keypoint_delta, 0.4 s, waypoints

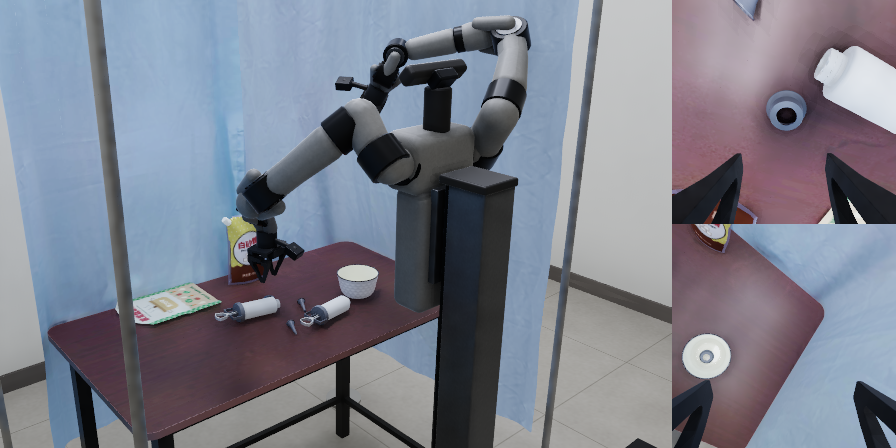R 69 423 1964, -35 84 41, 28 -33 90, 89. L -188 823 1840, 0 100 1, -49 1 -87, 53. Camera 907, 0 34 94, 100 0 0

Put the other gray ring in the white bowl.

L504560495486499500513500493
